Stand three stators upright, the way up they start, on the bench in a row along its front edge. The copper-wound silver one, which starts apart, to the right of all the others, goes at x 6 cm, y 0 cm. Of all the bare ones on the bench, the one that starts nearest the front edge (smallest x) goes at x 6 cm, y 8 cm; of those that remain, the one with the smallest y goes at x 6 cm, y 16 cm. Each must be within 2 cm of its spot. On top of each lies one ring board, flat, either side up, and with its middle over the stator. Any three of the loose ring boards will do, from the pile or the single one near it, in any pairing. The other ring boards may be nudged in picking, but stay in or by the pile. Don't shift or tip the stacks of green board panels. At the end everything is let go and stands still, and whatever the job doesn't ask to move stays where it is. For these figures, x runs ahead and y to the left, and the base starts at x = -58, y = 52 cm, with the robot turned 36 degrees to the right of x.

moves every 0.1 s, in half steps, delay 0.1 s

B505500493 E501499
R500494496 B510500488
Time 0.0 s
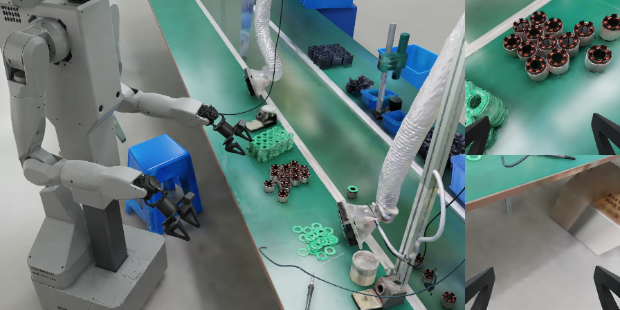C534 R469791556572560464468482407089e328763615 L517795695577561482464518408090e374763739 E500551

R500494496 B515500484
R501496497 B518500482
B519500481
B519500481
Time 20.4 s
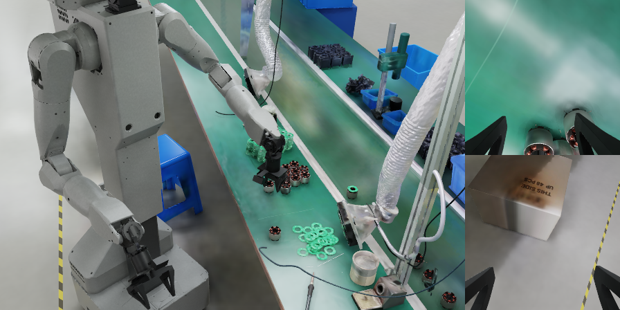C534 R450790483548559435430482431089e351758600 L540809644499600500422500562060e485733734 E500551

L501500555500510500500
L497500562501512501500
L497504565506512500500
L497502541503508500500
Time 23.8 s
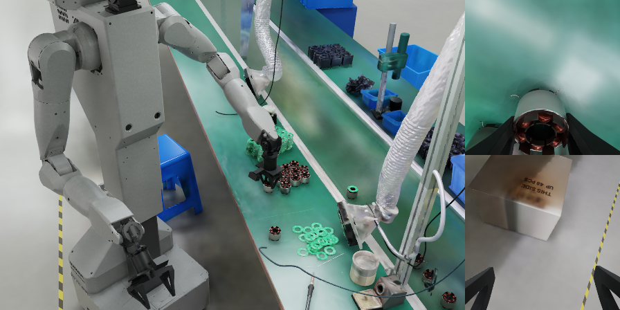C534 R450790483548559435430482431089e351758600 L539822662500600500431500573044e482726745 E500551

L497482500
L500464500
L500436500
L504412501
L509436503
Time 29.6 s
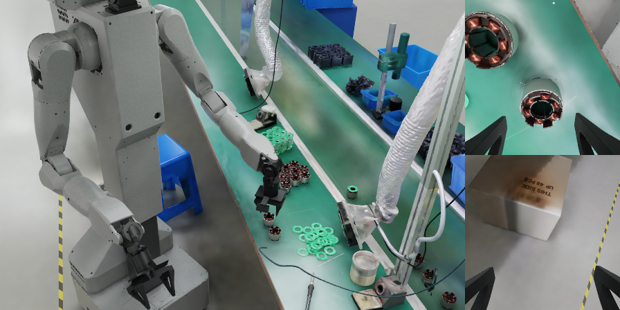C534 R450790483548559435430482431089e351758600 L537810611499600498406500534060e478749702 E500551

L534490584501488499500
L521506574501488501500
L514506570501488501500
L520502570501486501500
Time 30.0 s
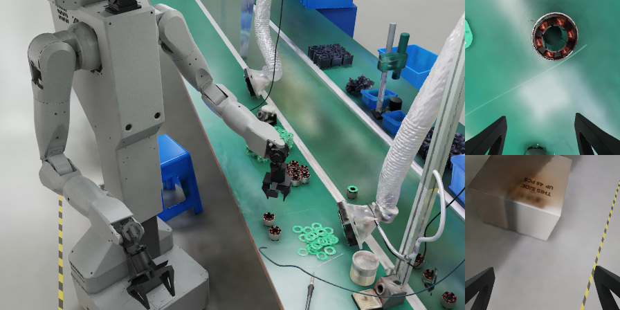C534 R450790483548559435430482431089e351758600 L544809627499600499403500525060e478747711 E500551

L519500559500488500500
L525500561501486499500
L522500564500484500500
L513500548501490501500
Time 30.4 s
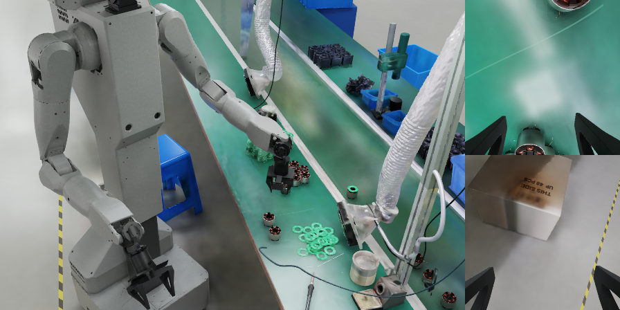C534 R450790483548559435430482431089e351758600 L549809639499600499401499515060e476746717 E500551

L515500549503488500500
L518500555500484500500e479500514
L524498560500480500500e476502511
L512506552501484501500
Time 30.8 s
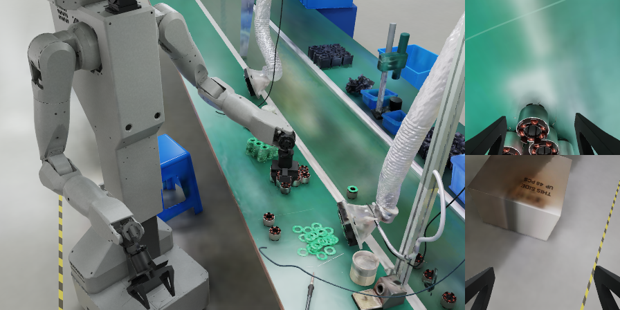C534 R450790483548559435430482431089e351758600 L555807650501600499400501505060e474745721 E500551

L500508527501490501500
L502506524500490500500
L507502525500488500500
L508502527500488500500
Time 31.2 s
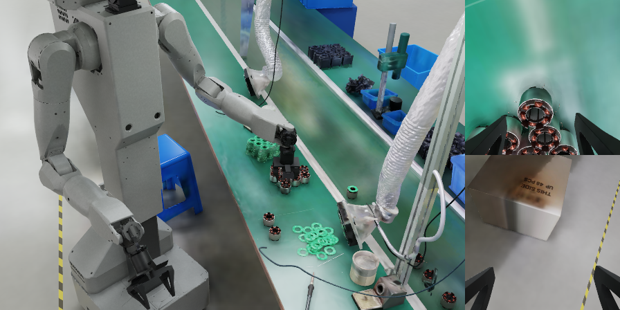C534 R450790483548559435430482431089e351758600 L556808655501600499400501498060e471746722 E500551

L505506524501492501500e483508489
L502508515500494503500e481510485
L498510511499494501500
L497506506
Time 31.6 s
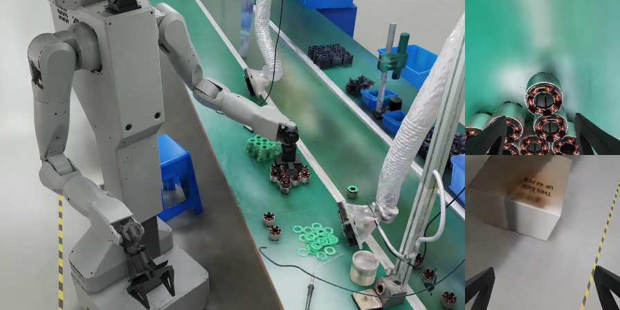C534 R450790483548559435430482431089e351758600 L557810659500600500400500493060e469747721 E500551

L500508506
L500510506
L500508506
Le490506485
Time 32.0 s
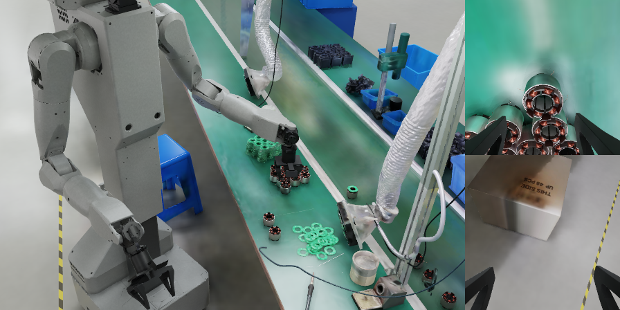C534 R450790483548559435430482431089e351758600 L557811660500600499400500492060e468747720 E500551

Le491506486
L497500497
L496500496
hold
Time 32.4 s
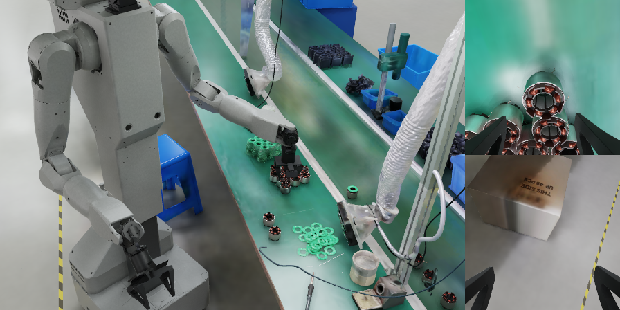C534 R450790483548559435430482431089e351758600 L557812660501600499400501492060e466748719 E500551

hold
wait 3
L497512497
L494528497
L494534497
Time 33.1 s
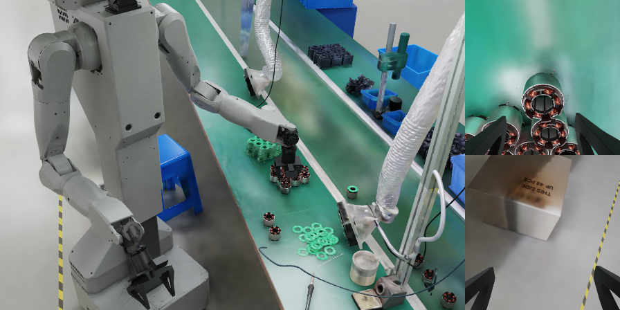C534 R450790483548559435430482431089e351758600 L557814660501600499400501491060e466748718 E500551

L494532497
L500522497
L501514496e489508476
L501510496e489508476
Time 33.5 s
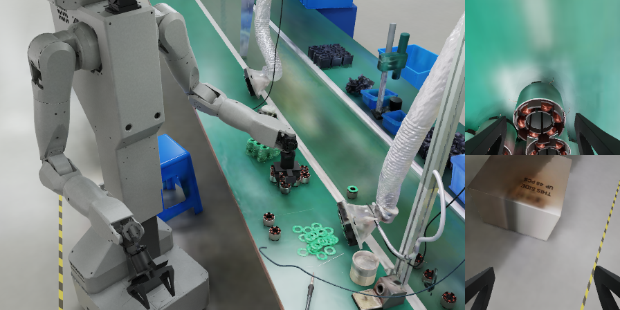C534 R450790483548559435430482431089e351758600 L556819660500600500400500492060e465750715 E500551

L498510496
L499508499
L500504500
L501500499500500500473
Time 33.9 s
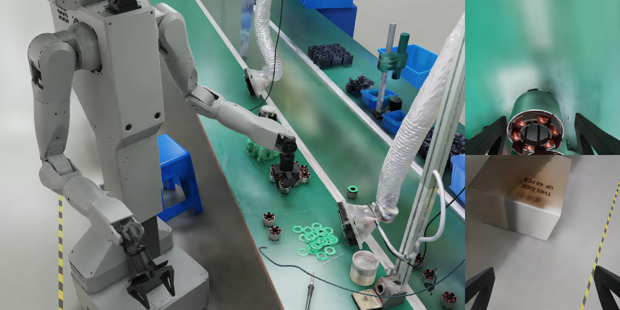C534 R450790483548559435430482431089e351758600 L556822660499600499400499492060e463751713 E500551

L503498500500500500473
L503498500500500500485e495500493
L500498500501500499490e494502492
L500498497500500500490
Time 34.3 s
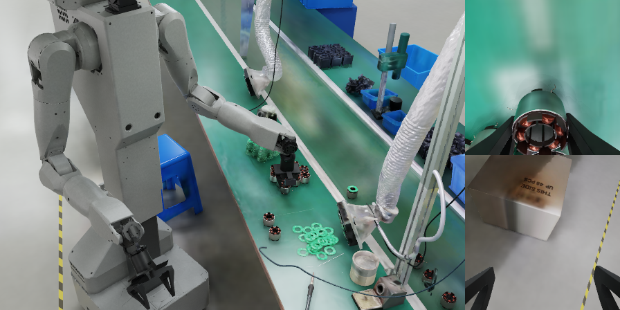C534 R450790483548559435430482431089e351758600 L556822660500600500400500492044e463751712 E500551

L499498499500500500490
L501482501
L500466500
L500436500
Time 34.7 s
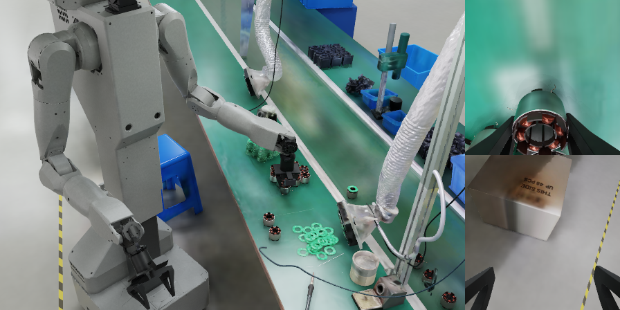C534 R450790483548559435430482431089e351758600 L555820659498600499400498492044e464751713 E500551

L506410503
L512434505
L510472507
L503496506
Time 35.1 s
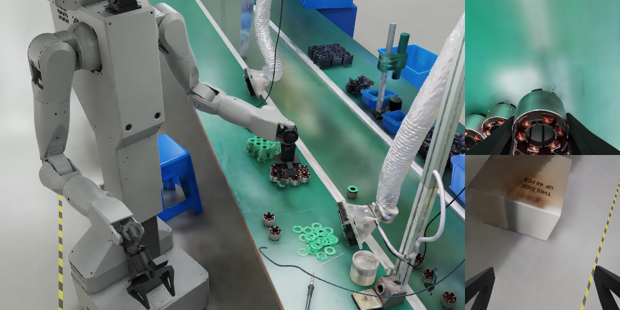C534 R450790483548559435430482431089e351758600 L556808659500600499400500492044e465749717 E500551

hold
hold
L500496500
L500496500
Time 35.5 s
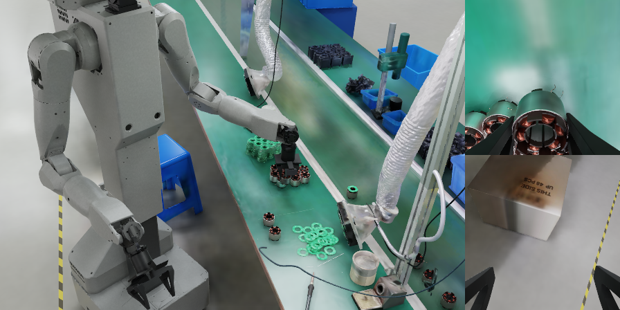C534 R450790483548559435430482431089e351758600 L556809660499600500400499492044e465749717 E500551

L501496499
L501496501
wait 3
L488498483500496500490
L475498468500492500490
L458498451499490501490
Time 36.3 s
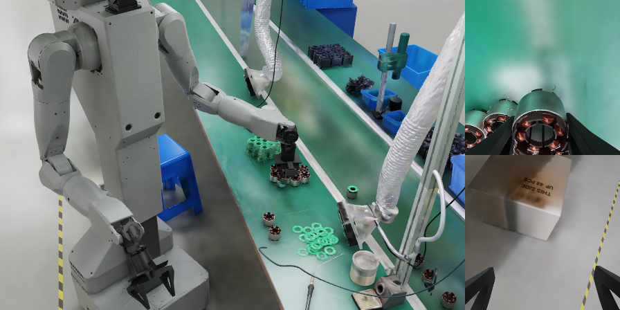C534 R450790483548559435430482431089e351758600 L555809658500600501401501489044e463750715 E500551

L450500440499490501490
L460498449497492500490e464518459
L463494449497492500490e460520449
L457496441497488500490
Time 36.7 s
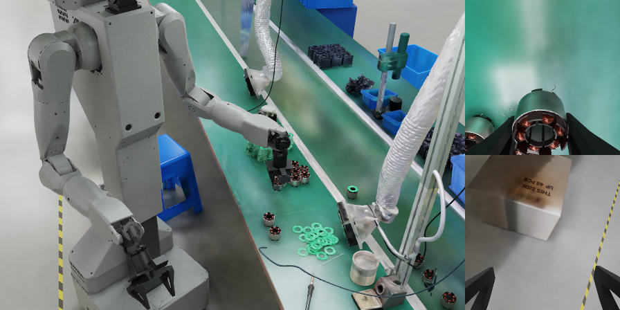C534 R450790483548559435430482431089e351758600 L546810649501600501402501482044e458753710 E500551

L461496448497490503490
L461496451497490503490e460514444
L466494452500488500490e448516430
L458498439497484500490e436518411
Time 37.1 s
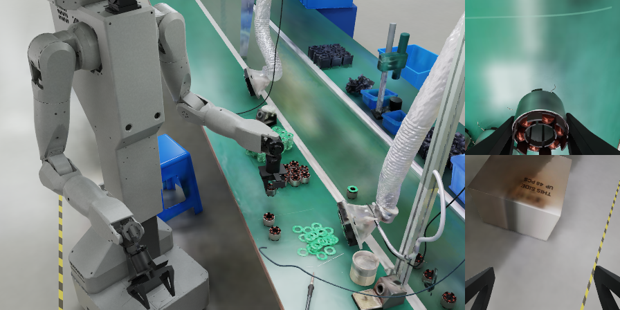C534 R450790483548559435430482431089e351758600 L541809642503600504403504474044e450756701 E500551

L440504423492486506490
L455516442494486503490
L473522464499488501490e443502414
L488514481499492501490e455498425
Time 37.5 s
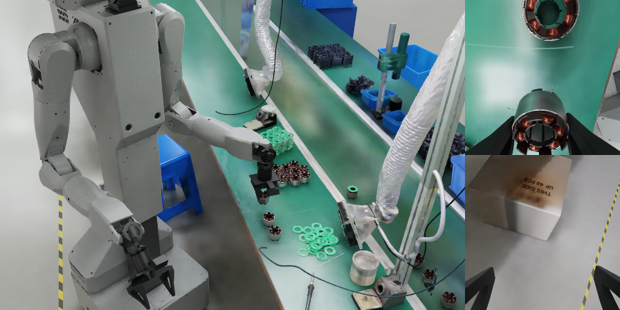C534 R450790483548559435430482431089e351758600 L531813631500600501406501465044e439758686 E500551

L489516479497494503490
L489520479
L495520487497496500490e474492446
L498518496e472492444
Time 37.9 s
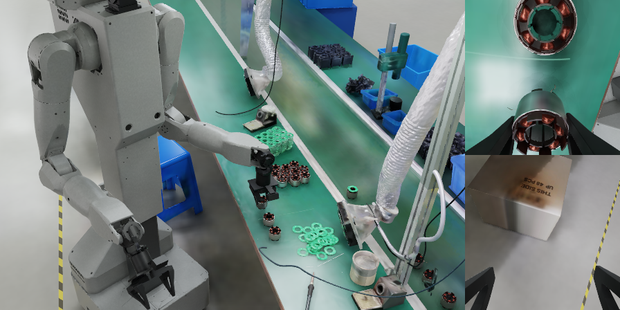C534 R450790483548559435430482431089e351758600 L530817629500600500408500462044e434758676 E500551

L494514489
L488512478
L497508489
L501510499e495494476
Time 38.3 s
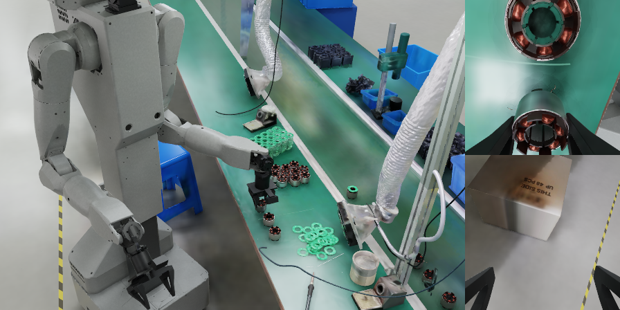C534 R450790483548559435430482431089e351758600 L529820628500600499408499461044e430758670 E500551

L501510499e493494475
L500506492
L495500487
L498496493
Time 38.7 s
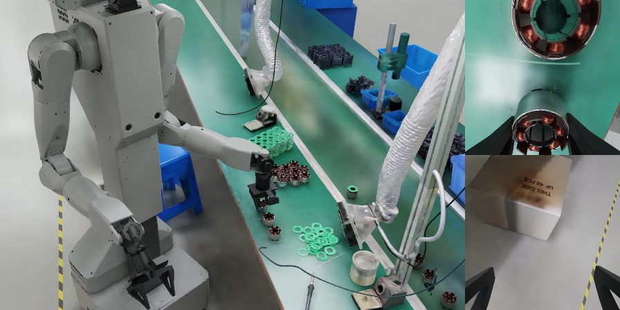C534 R450790483548559435430482431089e351758600 L530822629500600500408500461044e430757668 E500551

L500496494
L500496494
L500496494
L500496494
L500498497
hold
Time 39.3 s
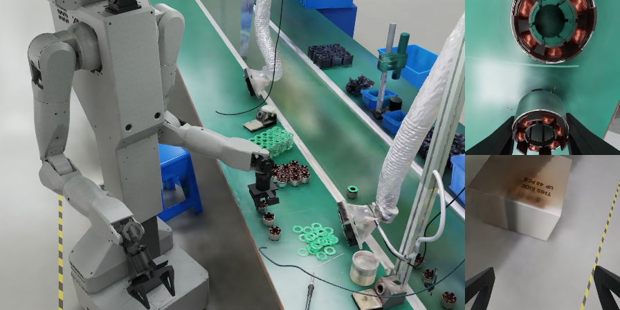C534 R450790483548559435430482431089e351758600 L530821629500600499408500461044e430757668 E500551

hold
hold
hold
L500496500501500501518
L500496500500500500518
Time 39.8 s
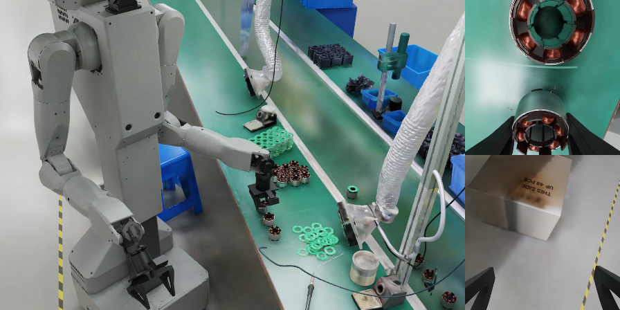C534 R450790483548559435430482431089e351758600 L530821628499600499408499461047e430757668 E500551

L500494500501500499514
L500496503
L500476503500500500495
L499458504500500500494
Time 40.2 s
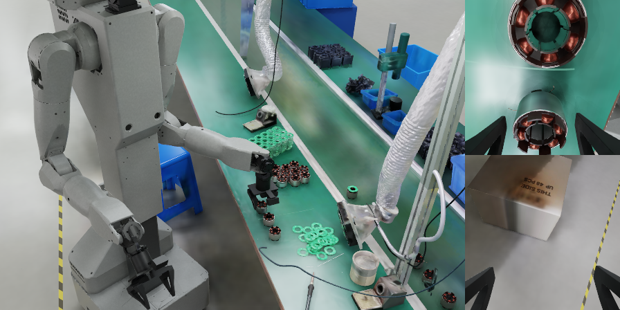C534 R450790483548559435430482431089e351758600 L530820627499600499408499461059e431757667 E500551

L519440488501498499500
L540436474503494500500e534492455
L561458461501490499500e545486427
L567476442497490497500
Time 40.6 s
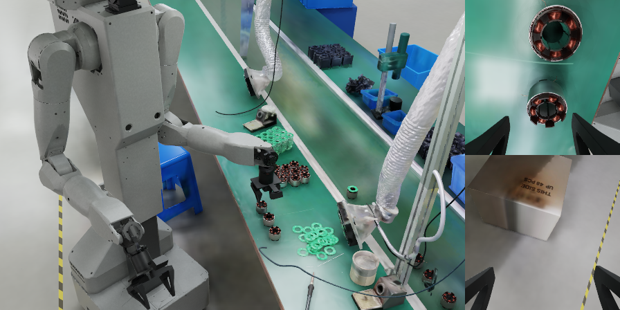C534 R450790483548559435430482431089e351758600 L537809626501600501410501457055e435757663 E500551

L549494442497494500500
L549498456500492500500e546480442
L555500461501490501500
L547496467500492500500
